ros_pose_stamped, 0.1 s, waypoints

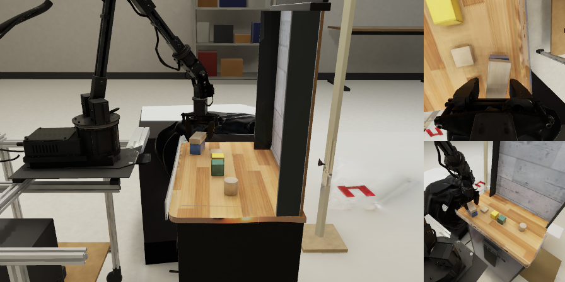R 236 127 48, 2 0 -100, -97 25 -2, 44. Camera 198 -774 359, 7 94 -35, 100 -8 0
pose: {position: {x: 0.2362, y: 0.1275, z: 0.0478}, orientation: {x: -0.613, y: 0.790, z: -0.004, w: 0.007}}
gripper: {position: 0.0442}

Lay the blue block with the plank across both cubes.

pose: {position: {x: 0.2340, y: 0.1256, z: 0.0298}, orientation: {x: -0.614, y: 0.789, z: -0.002, w: -0.005}}
gripper: {position: 0.0451}
